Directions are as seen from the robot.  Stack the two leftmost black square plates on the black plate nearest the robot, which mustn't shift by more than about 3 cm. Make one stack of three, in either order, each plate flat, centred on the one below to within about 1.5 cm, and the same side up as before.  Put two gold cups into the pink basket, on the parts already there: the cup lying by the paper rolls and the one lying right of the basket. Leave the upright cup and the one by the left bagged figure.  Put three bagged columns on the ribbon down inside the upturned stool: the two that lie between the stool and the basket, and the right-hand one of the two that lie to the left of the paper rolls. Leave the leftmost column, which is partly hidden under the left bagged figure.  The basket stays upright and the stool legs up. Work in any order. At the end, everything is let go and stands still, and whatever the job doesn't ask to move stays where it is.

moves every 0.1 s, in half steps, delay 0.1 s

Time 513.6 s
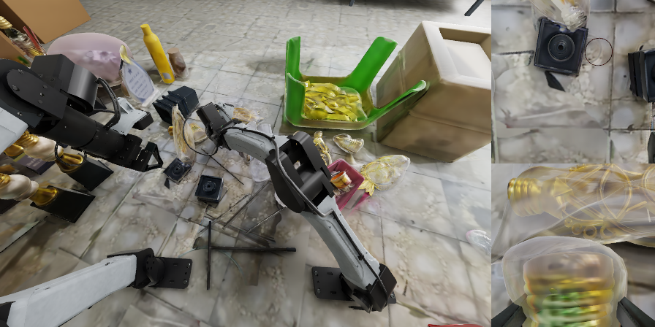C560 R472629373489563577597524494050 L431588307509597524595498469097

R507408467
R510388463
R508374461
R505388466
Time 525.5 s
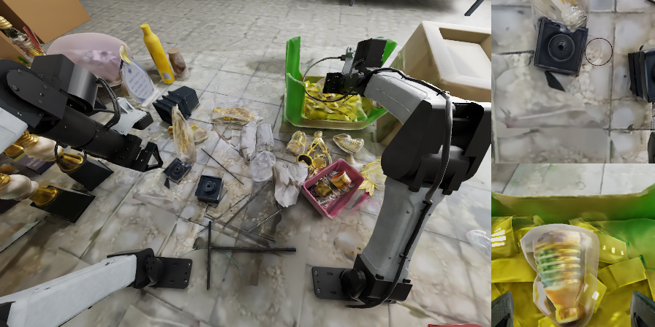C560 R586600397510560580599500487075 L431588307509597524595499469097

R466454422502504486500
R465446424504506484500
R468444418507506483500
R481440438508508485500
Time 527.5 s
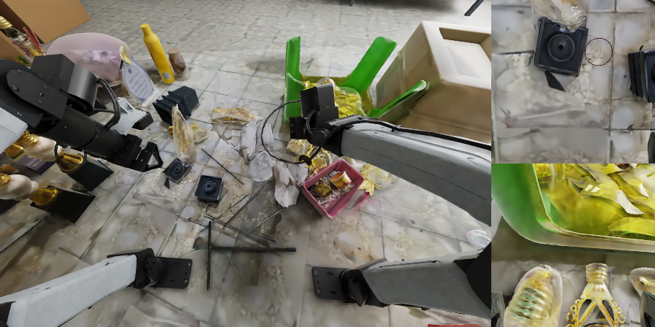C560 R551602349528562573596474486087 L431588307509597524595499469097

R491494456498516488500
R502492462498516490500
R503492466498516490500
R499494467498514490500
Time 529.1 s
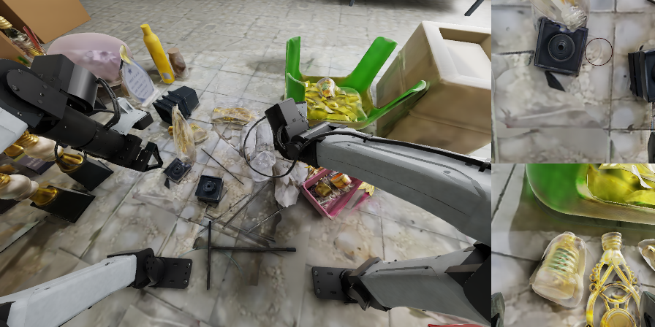C560 R541603339535562570593468481087 L431588307509597524595499469097

R507496493499504494500
R505500495
R504502499
hold
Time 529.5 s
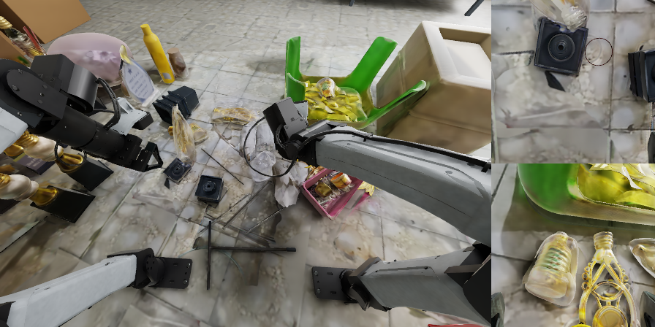C560 R542602338539561569592465480087 L431588307509597524595499469097

hold
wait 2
R500522516500514500495
R498546528500530500495
R502568537500540500494
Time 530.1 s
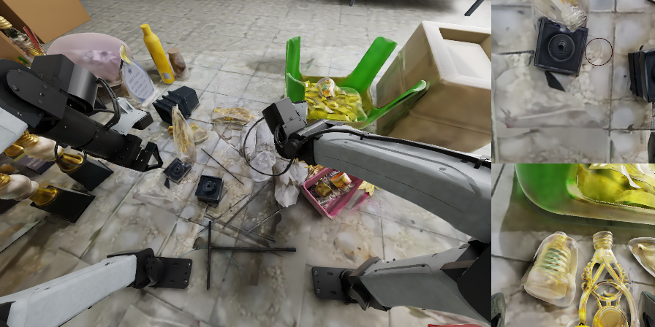C560 R541604340541561568591465477084 L431588307509597524595499469097

R513576530500542500500
R525568522500530500500
R531558521502518500500
R537554522504510501500
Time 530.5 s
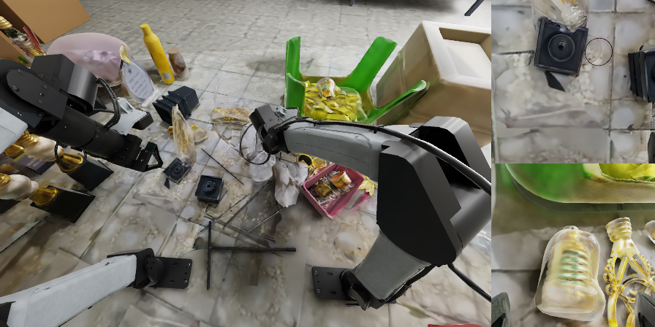C560 R541617346551562559586464464080 L431588307509597524595499469097

R538556530506508501500
R531556525
R526554516
R519544509
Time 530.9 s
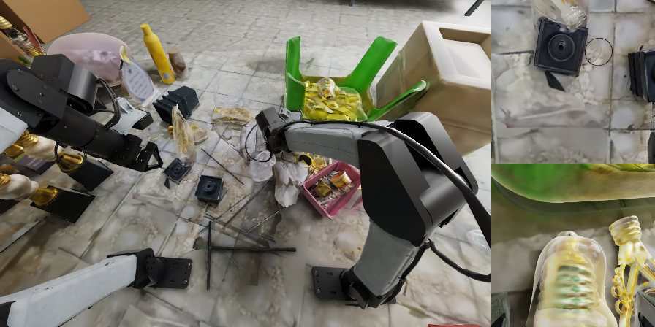C560 R546623350553561558584466458080 L431588307509597524595499469097

R517536507
R514530502498496500495
R513528496496496499495
R509524493494498499490
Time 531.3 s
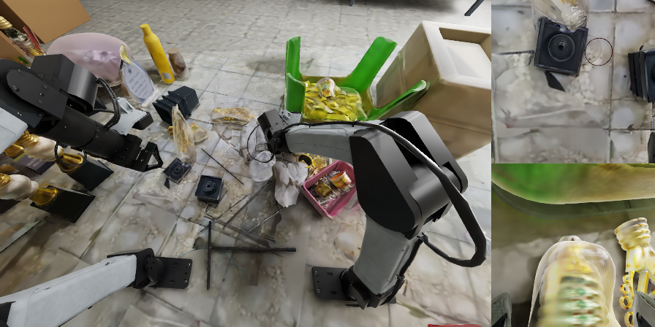C560 R547626352554560559584467458077 L431588307509597524595499469097

R507522493494498499490
R507522493494498499490
R507520493496498499490
R505514495496498499490
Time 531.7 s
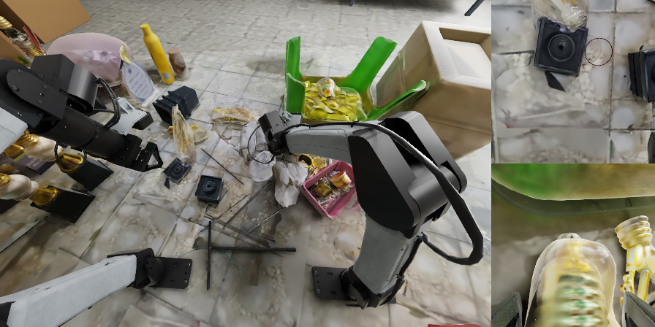C560 R548627352554560559584466458063 L430588307509597524595499469097

R500508498498498502490
R498504500500498502490
R498502500500500502490
R498502500500500502490
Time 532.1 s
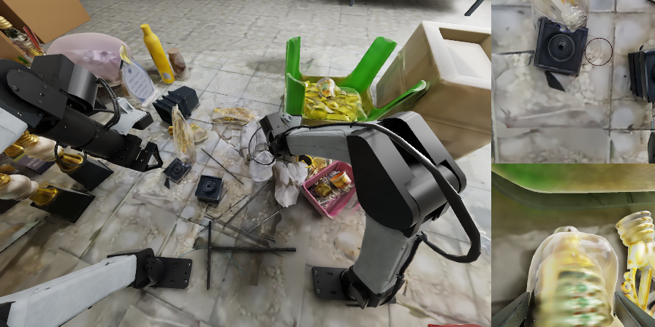C560 R548628352554561559584465459052 L430588307509597524595499469097

R500502498500500502495
R500502498500500502495
R495480493500500502495
R492460489500500500505
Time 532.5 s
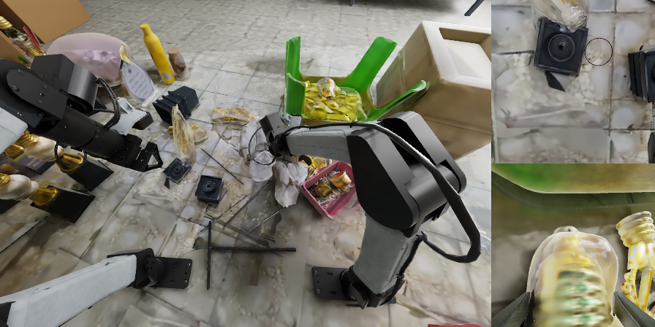C560 R548628352554561559584465459052 L430588307509597524595499469097

R485432481
R477404476
R475386478
R470374485508500503500
R477392490510502504500
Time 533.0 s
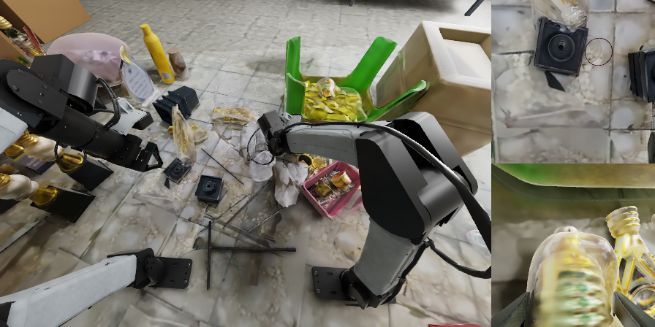C560 R547623348554563556584462462052 L430588307509597524595499469097

R489420492508502503500
R495442493508502501500
R497448495508502501500
R494446499510502502500
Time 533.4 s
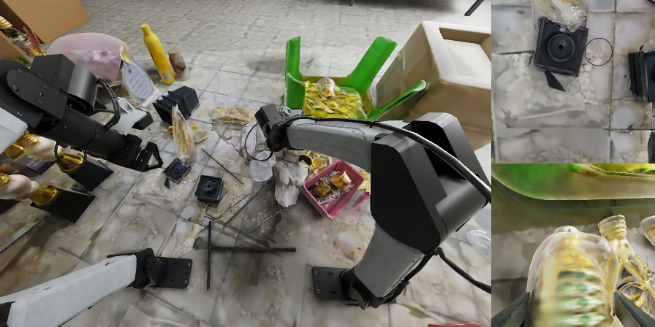C560 R545618347554563556584462461052 L430588307509597524595499469097

R494446501510502502500
R493448503512502502500
R493458505510500502500
R499476504506502499500
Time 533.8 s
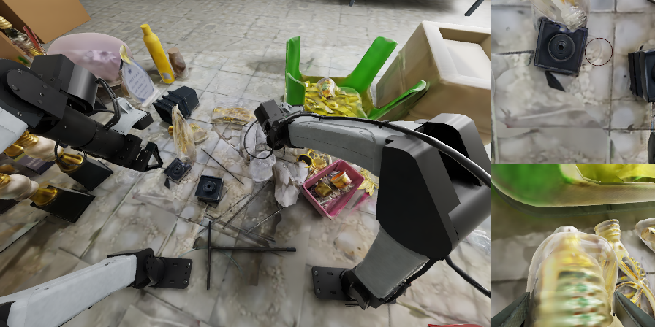C560 R544614347553563557585465460052 L430588307509597524595499469097

R504494503
R506502501
R504506501
R502508500
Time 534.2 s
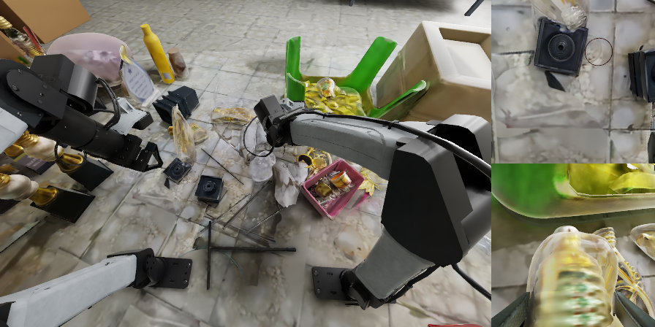C560 R544611347553562558585466459052 L430588307509597524595499469097

R502508500
R500508500
R500508500
R500508500
R500508500
R500508500
R521492497497490506500
R541476494496482512500
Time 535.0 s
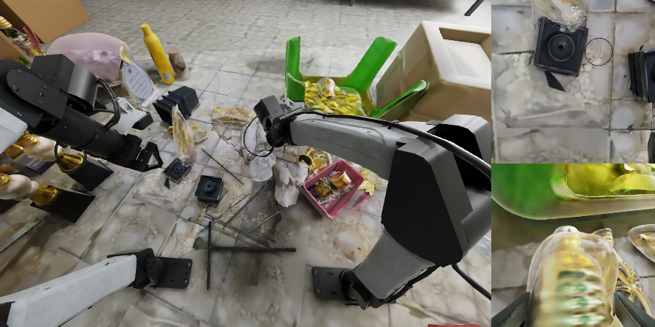C560 R545610347554561558584465459052 L430588307509597524595499469097

R564454490495470519500
R582422493498462528500
R576408516503452533500
R563416536503444533500
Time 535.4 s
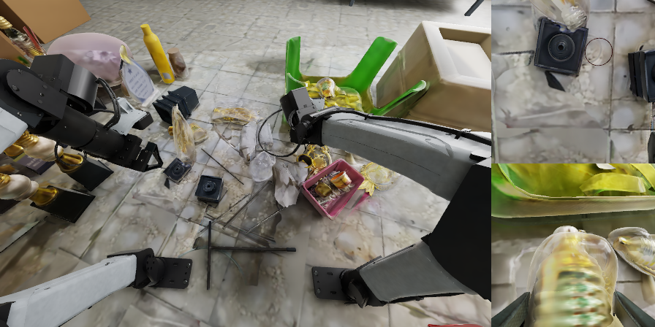C560 R558605345546567559589469466052 L430588307509597524595499469097

R535450560504440529500
R512472577504438527500
R489468583510442526500
R480474600514444525500
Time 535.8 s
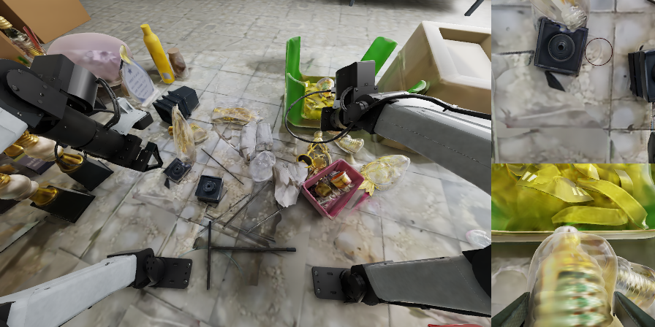C560 R571597350527573563596480482052 L430588307509597524595499469097

R480488604516446525500
R481494598517450523500
R482494600519450523500
R482490602523450524500
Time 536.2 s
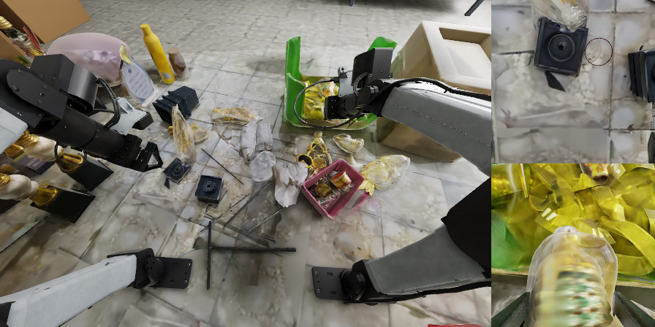C560 R573599363509574567599490498052 L430588307509597524595499469097

R481484596525454522500
R479494586524460518500
R476502575520466515500
R474494561521472511500
